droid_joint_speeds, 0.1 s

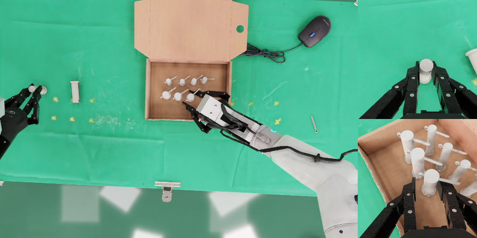R joints 68 -76 -50 20 -58 -43 -20, 481 -19 32, 37 64 -68, 86 -51 0, 33. L joints -49 51 12 -26 60 39 10, 503 425 46, 73 -16 -66, -21 -98 1, 19. Camera 455 -1 871, -4 1 -100, 1 -100 -1

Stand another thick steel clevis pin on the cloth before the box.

[0.04, 0.12, 0.01, -0.13, 0.06, -0.30, -0.10, 0.69, -0.04, -0.31, -0.09, 0.08, -0.14, 0.72, 0.20, 1.00]
